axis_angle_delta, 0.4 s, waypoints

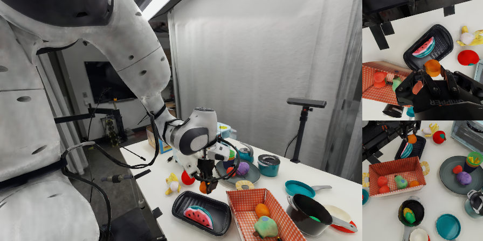R 432 77 144, 3 6 -100, 24 97 7, 46. Camera 110 -280 590, 52 80 -29, 82 -56 -9

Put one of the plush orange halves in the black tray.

position: -2.4 6.8 -4.8; rotation: -0.13 0.00 0.99 20.9; gripper: 0.6
